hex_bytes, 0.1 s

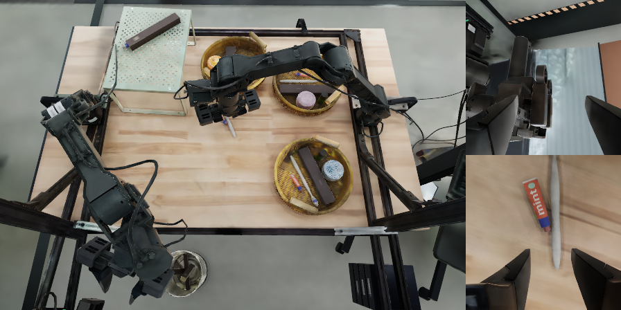R -15 783 411, -4 100 8, 95 1 32, 33. L -233 636 -74, -31 60 -74, 93 2 -37, 55. Camera 854, 0 94 34, 100 0 0

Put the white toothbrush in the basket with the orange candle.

7F080B8407F97FE7E89AE8008008008008008004CA
